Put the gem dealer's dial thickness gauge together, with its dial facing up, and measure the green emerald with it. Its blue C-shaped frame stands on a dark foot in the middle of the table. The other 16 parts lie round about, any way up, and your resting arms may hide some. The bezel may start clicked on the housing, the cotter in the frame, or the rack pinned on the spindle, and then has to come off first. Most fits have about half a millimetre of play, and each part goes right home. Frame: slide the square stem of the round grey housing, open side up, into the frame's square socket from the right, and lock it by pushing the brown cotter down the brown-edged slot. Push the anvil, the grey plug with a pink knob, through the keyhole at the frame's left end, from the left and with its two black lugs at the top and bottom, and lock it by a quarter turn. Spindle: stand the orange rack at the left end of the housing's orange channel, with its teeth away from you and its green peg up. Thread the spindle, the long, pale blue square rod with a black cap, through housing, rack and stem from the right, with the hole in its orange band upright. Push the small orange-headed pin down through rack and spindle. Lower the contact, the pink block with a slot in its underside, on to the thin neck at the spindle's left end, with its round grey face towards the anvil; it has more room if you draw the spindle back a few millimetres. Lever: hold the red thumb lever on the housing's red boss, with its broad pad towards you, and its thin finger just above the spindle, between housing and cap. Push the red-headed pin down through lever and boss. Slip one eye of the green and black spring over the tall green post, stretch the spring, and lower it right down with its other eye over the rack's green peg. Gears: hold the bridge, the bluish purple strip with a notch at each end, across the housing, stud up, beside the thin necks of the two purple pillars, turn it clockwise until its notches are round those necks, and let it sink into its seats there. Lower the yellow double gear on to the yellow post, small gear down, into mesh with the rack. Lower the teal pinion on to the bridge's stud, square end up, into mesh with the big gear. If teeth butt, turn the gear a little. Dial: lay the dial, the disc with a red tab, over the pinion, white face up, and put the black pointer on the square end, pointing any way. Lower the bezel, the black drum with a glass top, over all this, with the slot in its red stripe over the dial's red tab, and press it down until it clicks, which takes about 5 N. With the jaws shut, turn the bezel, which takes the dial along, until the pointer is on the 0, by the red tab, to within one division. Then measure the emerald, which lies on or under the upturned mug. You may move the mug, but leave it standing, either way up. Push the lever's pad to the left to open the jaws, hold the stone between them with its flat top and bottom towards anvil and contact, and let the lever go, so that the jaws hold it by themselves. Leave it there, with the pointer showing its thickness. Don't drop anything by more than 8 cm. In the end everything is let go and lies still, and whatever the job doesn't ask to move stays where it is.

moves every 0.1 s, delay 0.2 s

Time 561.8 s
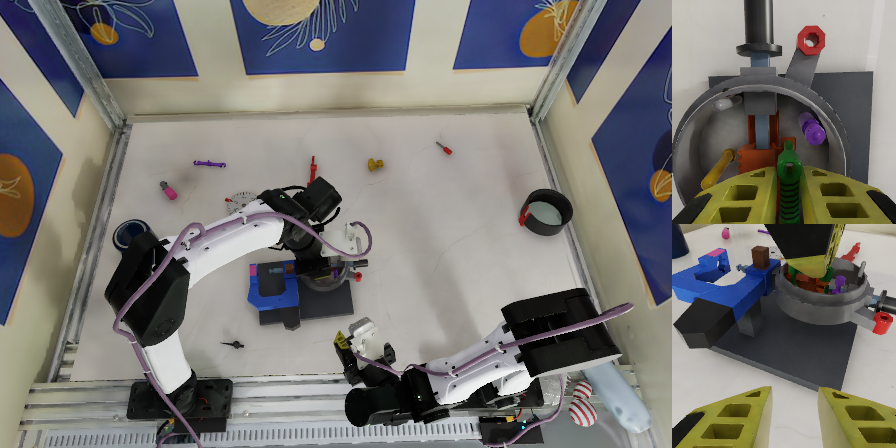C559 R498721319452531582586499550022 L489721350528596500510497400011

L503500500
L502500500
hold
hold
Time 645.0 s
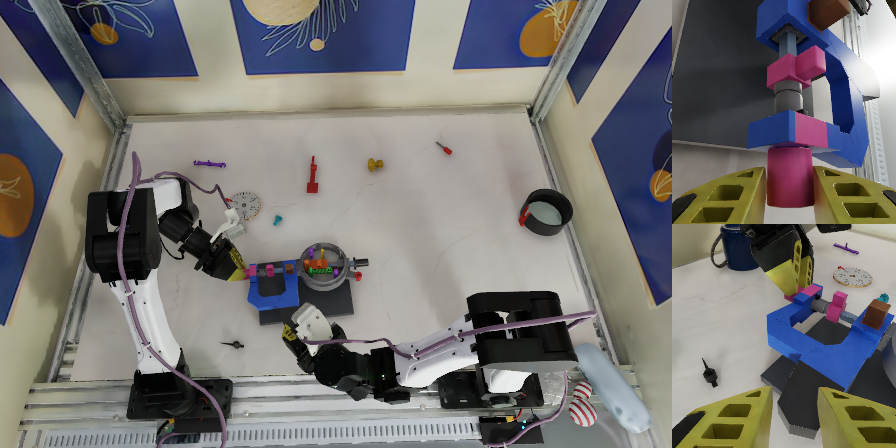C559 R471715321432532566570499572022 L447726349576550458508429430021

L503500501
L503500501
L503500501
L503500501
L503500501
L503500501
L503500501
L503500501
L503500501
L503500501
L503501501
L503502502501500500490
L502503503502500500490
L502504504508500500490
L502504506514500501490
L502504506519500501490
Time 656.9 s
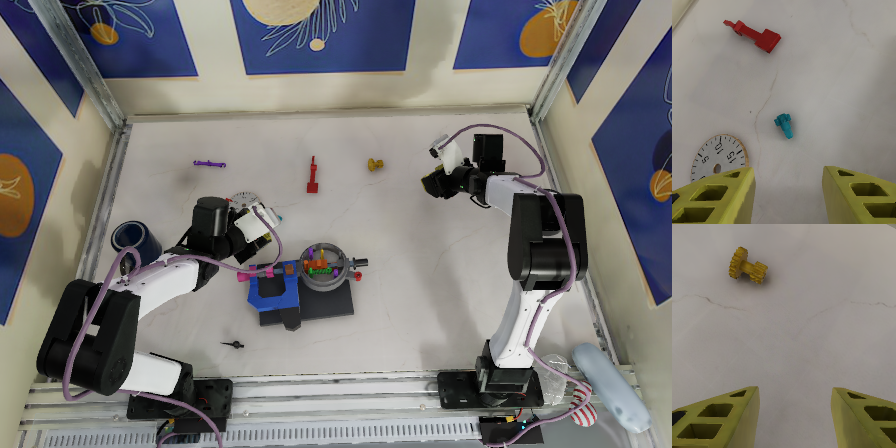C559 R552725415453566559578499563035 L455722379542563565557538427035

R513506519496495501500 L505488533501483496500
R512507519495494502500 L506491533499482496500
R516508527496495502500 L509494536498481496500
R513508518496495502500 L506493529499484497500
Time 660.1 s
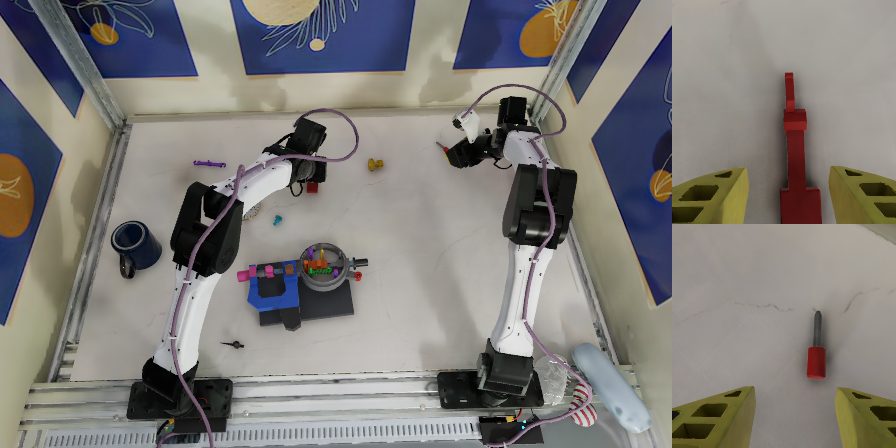C559 R570733439453572551575503566040 L479733426509581558599496491040

L497500503501497504500
L497501501501498503500
L497500502
L498500501
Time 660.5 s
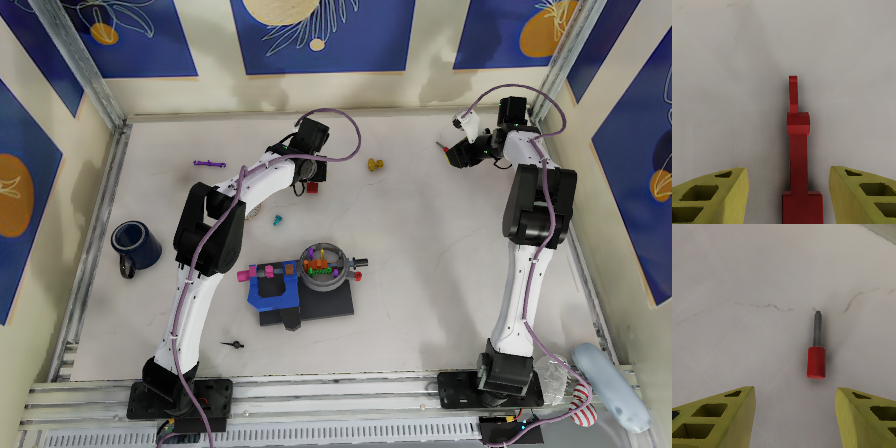C559 R570733439453572551575503566040 L479733427506581558600498493040

hold
hold
hold
hold
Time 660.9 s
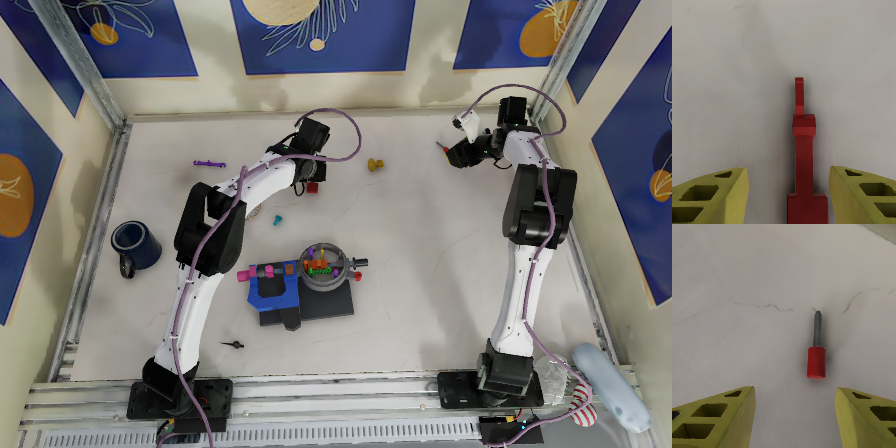C559 R570733439453572551575502566040 L478733427503581559600500494040

R503503508502504500500
R505506515505507499500
R506511518505508499500
R505518516503509500500
R501524510500507500500
R498526506498505501500
R496524504498503500500
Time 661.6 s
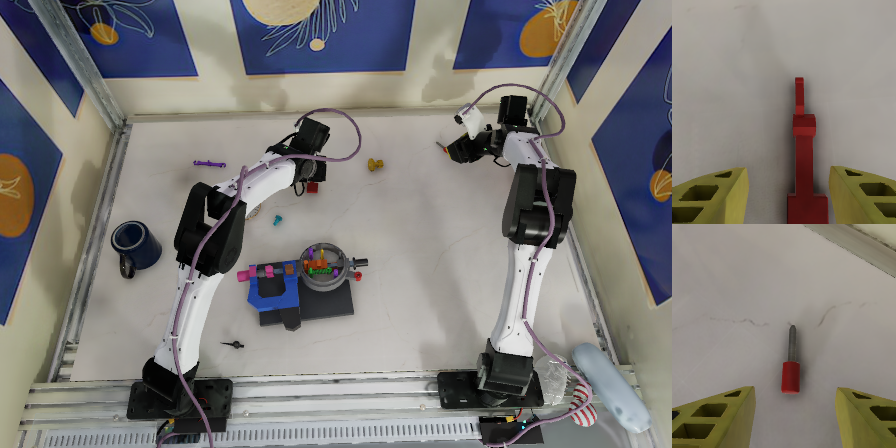C559 R572733444456569557578498562040 L478733427503581559600500494040

R493521503
R492518504
R492516506
R493513505
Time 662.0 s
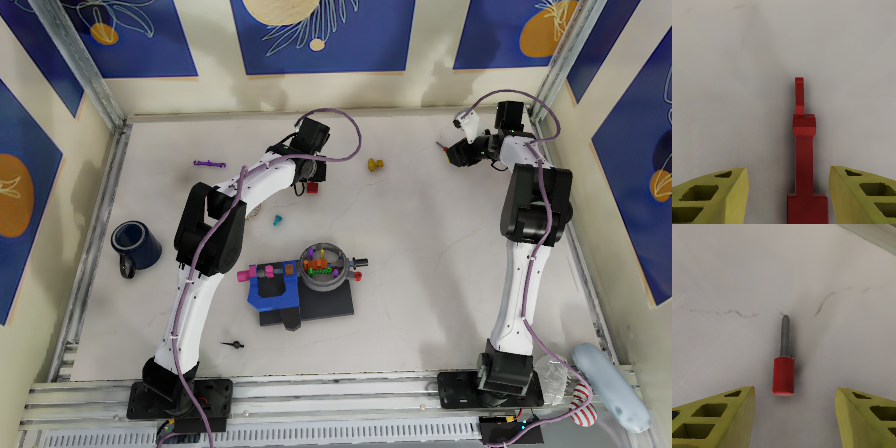C559 R572737445458570557580499561040 L478733427503581559600500494040

R494513506
R494511507
R494509507
R494507506
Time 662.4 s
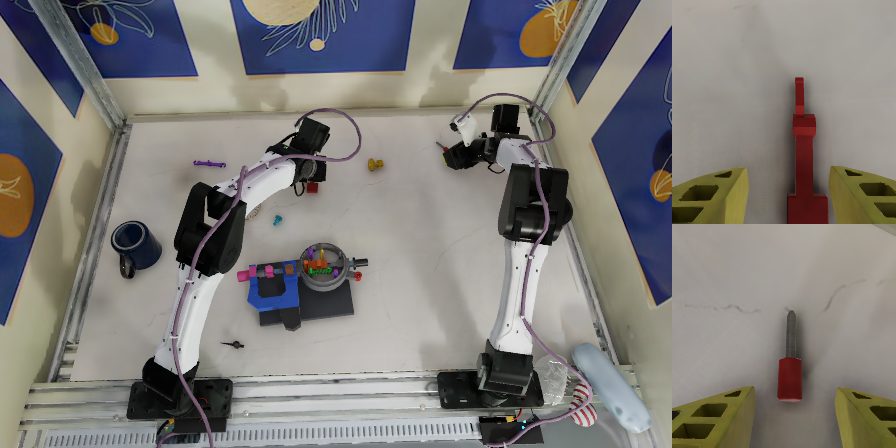C559 R571741445457571556579499561040 L478733427503581559600500494040

R494505505
R495504505
R496504505
R496504503
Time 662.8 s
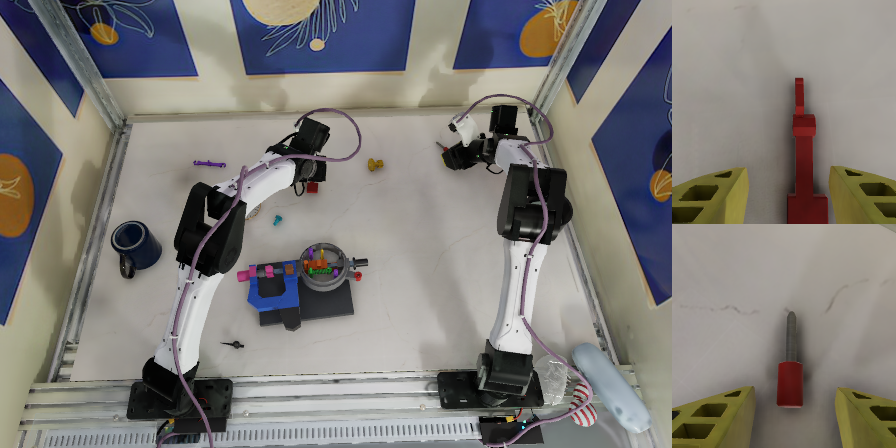C559 R571742445458571557580499561040 L478733427503581559600500494040

R498504502
R499504500
R500503499
R501504498
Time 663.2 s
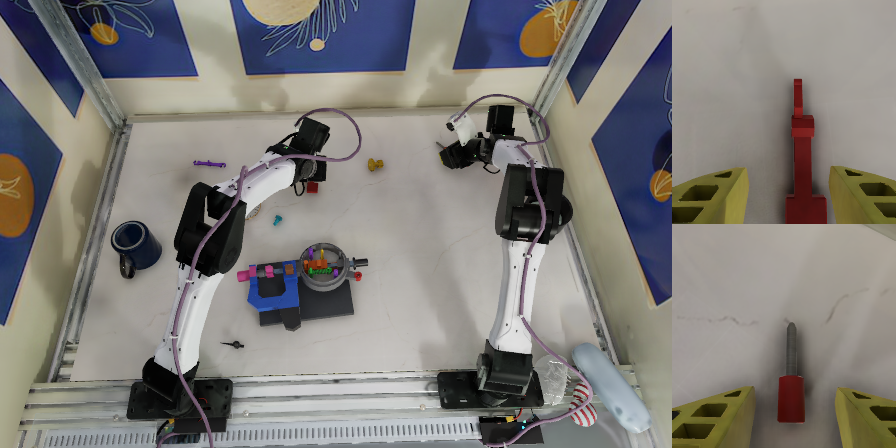C559 R569742447458570558580498560040 L478733427504581559600500494040

R500504498
R500503498
R500503498
R500503498
R500503498
R500503498
R500503498
R500503498
R500503498
R500503498
R500503498
R500503498
R500503498
R500503498
R500503498
R500503498
R500503498 L504503504500501499500
R500503498 L508507507499502498500
R500503498 L510510510500502497500
R500503498 L511508513501502497500
R500503498 L509502513502502497500
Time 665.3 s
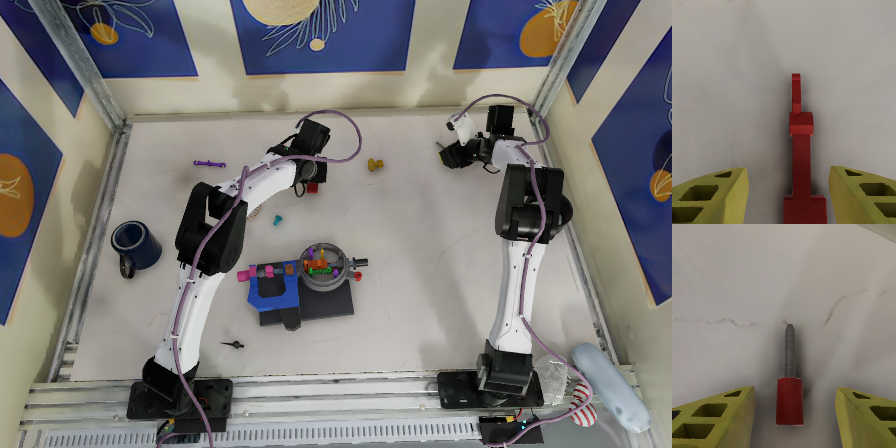C559 R570742447458570558580498559040 L479735427504582558600499493040

R500503498 L508497515503501497500
R500503498 L506495515504501498500
R500503498 L505497513504501498500
R500502498 L504499512503501499500
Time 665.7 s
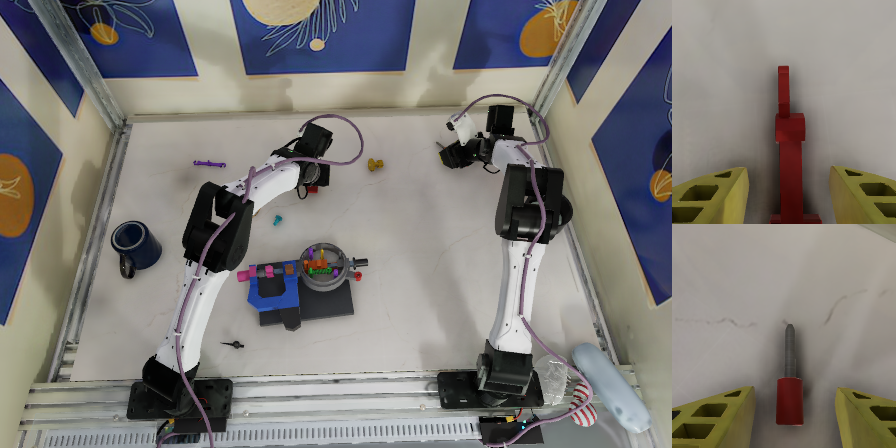C559 R570742447458570558580498559040 L481740428506583556600498492040

R500502498 L504500512503501499500
R500502498 L504498511
R500503498 L504497511503501499500
R500502499 L503500510
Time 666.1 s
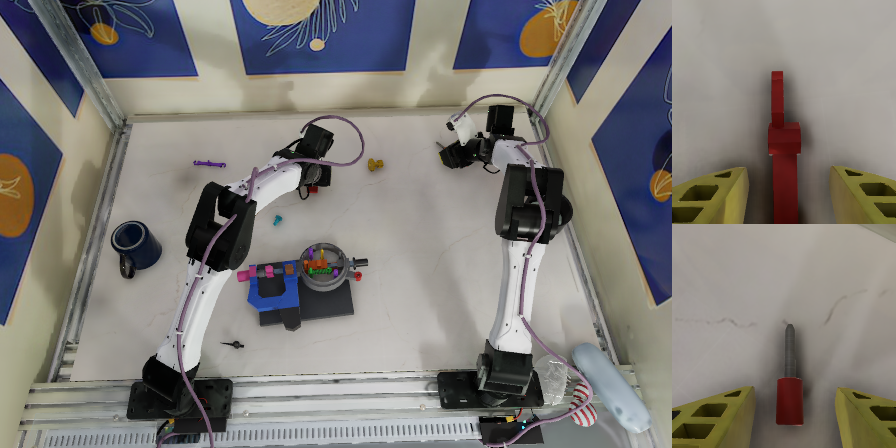C559 R570742447458570558580498559040 L481742430507582557600498492040

R500502498 L502500509
R500502498 L501500507
R500503498 L501500506
R500502498 L500500506
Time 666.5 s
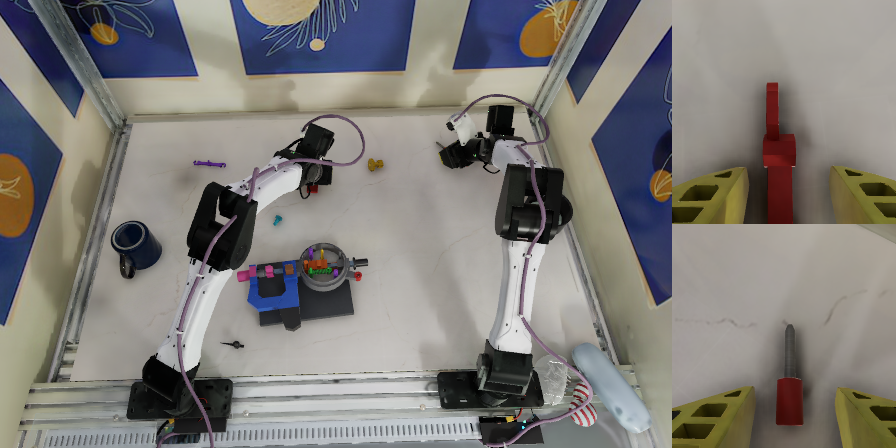C559 R569742447458570558580498559040 L482742431507581558600497492040

R500502498 L500500505
R500502498 L500500505
R500502498 L500500504
R500502498 L499500503
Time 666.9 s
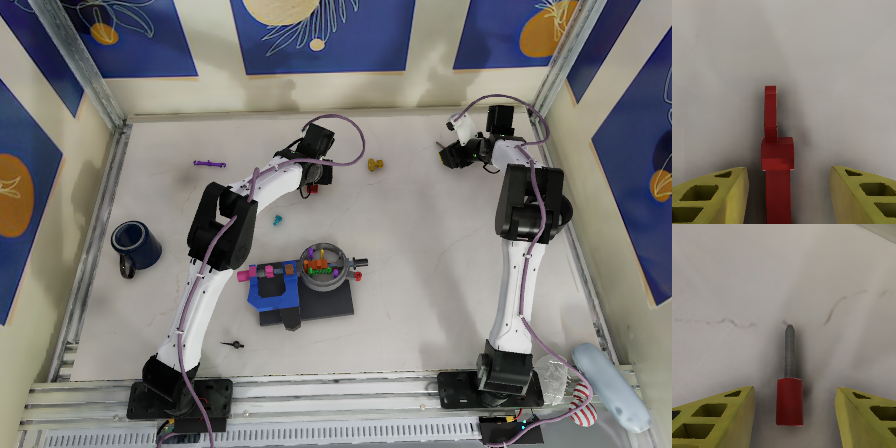C559 R569742447458570558580498559040 L482742431508581558600497491040

R500502498 L498500502
R500502498 L498500501
R500502498
R500502498
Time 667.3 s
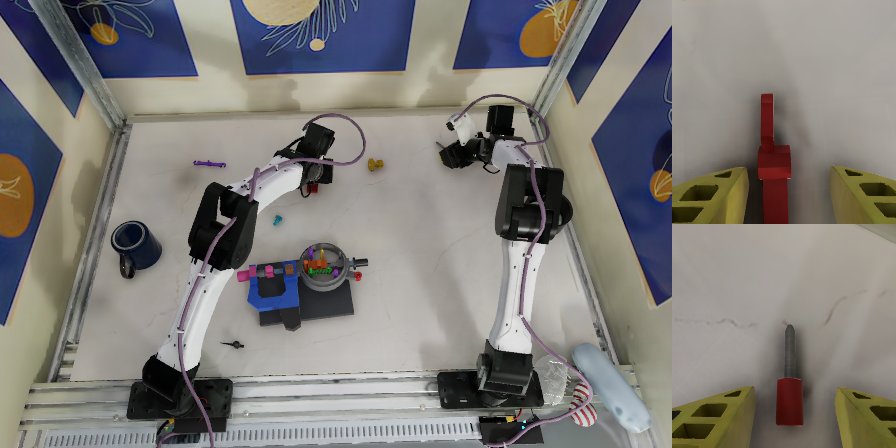C559 R569742447458570558580498559040 L483742432508580559600497491040

R500502498
R500502498
R500502498 L498501501
R500502498 L497501502499500500500
R500502498 L497501504
R500502498 L497500504
R500502498 L498500502
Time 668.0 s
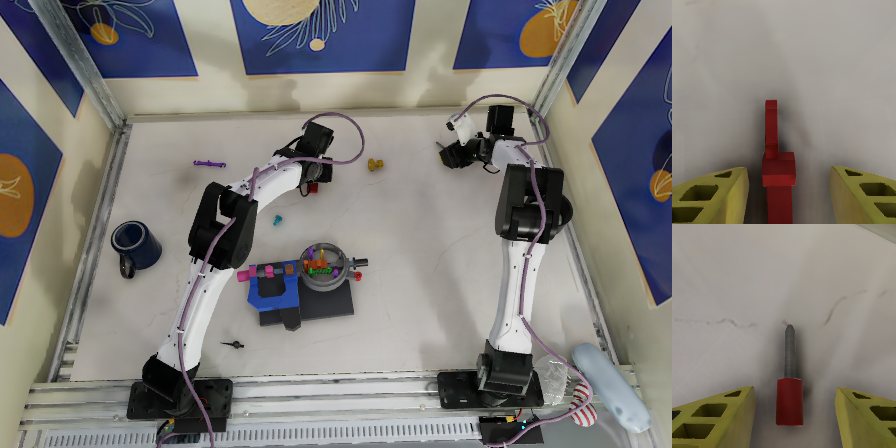C559 R569742447458570558580498559040 L482742433508580559600497491040

R500502498
R500502498 L500500497
R500502498 L500500496
R500502498 L500500497
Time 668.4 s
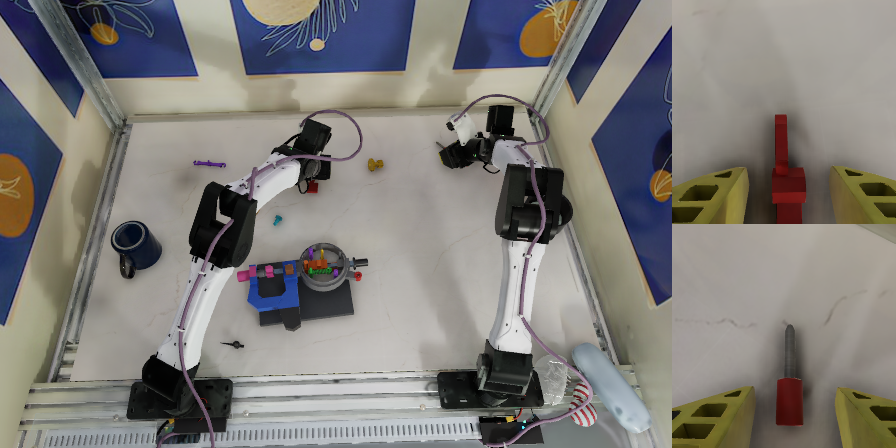C559 R569742447458570558580498559040 L481742435508580559600496491040

R500502498 L500501497
R500502498 L500501497
R500502498 L501500497
R500502498 L501500497
R500502498 L501500497
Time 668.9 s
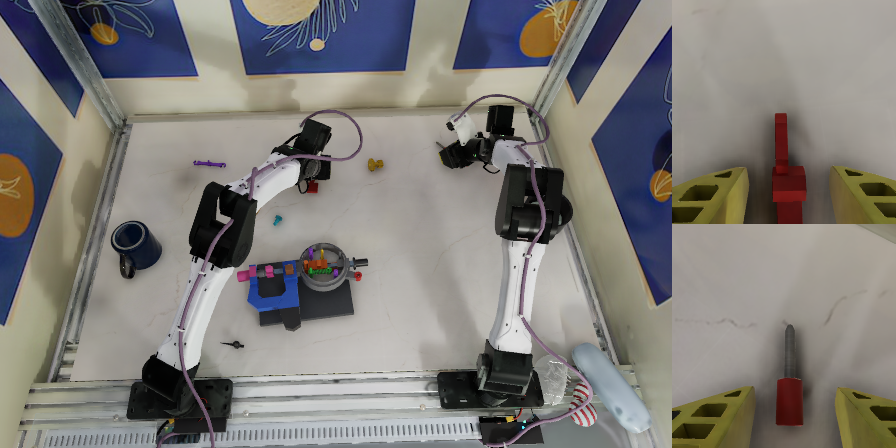C559 R569742447458570558580498559040 L481742435508580559600497491040

R500502498 L501500498
R500502498 L500501498
R500502498 L500501498
R500502498
R500503498
R500502498
R500502498498500501460 L500500499500500500460
R500502498498500501460 L500500499500500500460
R501502499499500500484 L500500499500500500482
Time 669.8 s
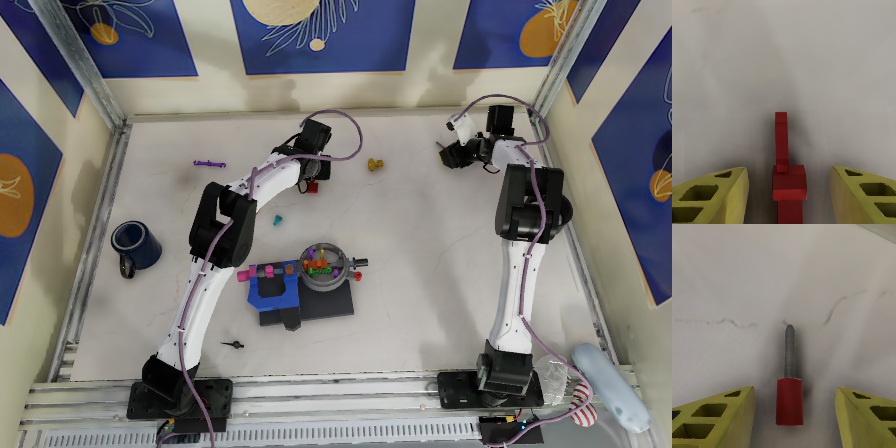C559 R569742447458570558580498559040 L481742435508581559600497491040

R502501499499500500489 L500500499500499500485
R502502499499500500489 L500500499500499500485
R502502499499500500489 L500500500500499500485
R502501499
R502501500
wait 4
R497485496500502500490 L499483499500500499490
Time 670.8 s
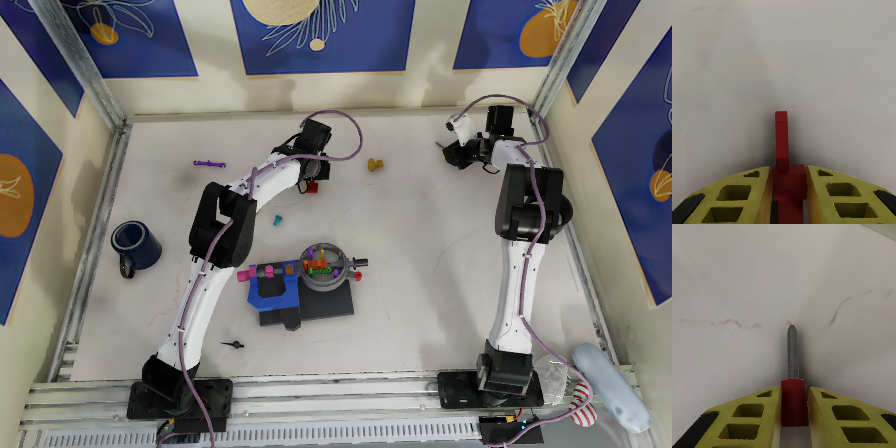C559 R569742447457569558580499560012 L481742435508581558600497491015

R492469492499503500490 L500466498
R483467482499507500490 L503454492501500494490
R474466472499511500490 L506444487503500489490
R466463469501513500490 L510433487507500484490
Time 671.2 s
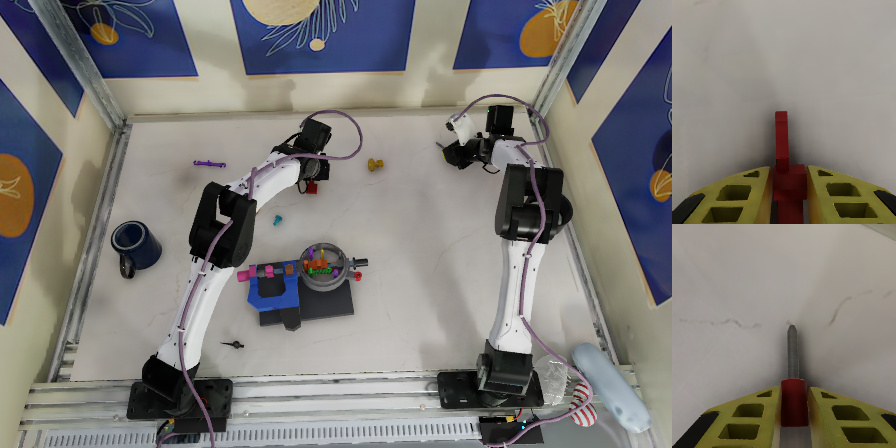C559 R569742446458570557581500559012 L480742433507583556600498491015

R472463485505510501490 L511437496510500485490
R474463490508511501490 L515438498512499483490
R475462489509514501490 L516442497512499481490
R470461481509515502490 L517442491512499478490
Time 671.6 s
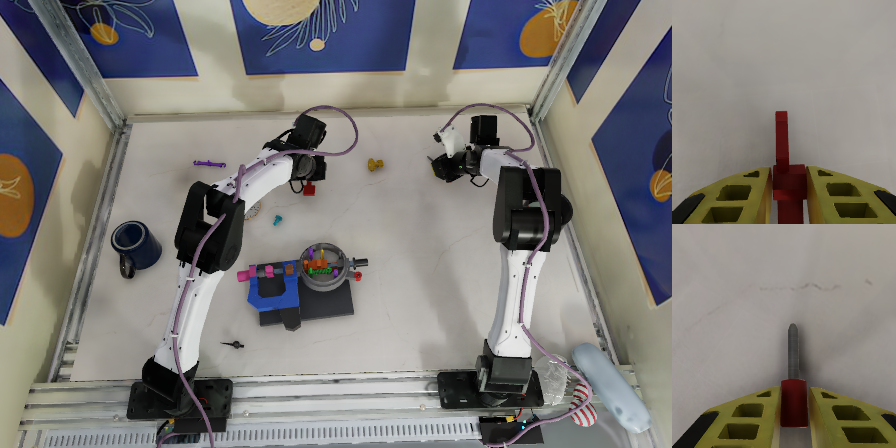C559 R560742434464576554585503552012 L480733426512584553599491492015

R473460490509512502490 L517445499513500481490
R473461491510512503490 L520438501515500479490
R474460490511514503490 L522436500516500478490
R469460482511515503490 L522436493515500476490
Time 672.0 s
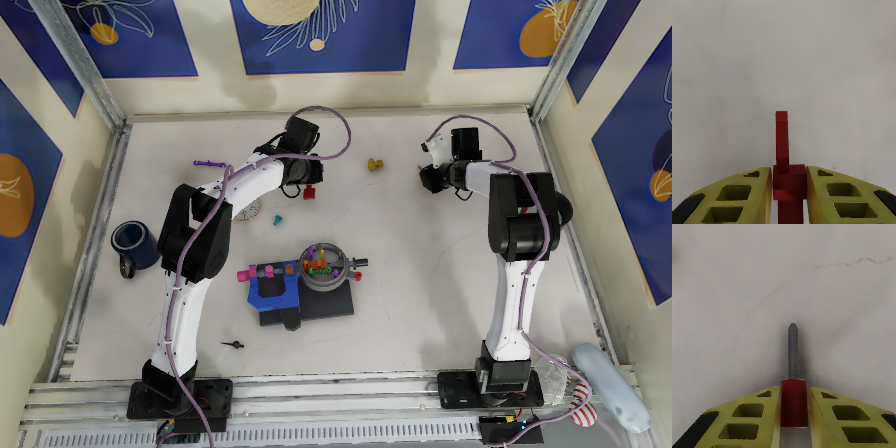C559 R553742426472578556590501543012 L480727420520582554598480495015

R474460490511512504490 L521441499515501480490
R473461491511512504490 L523439499516501479490
R474462490512514505490 L524438496516501478490
R469463482512516505490 L523438489515501476490
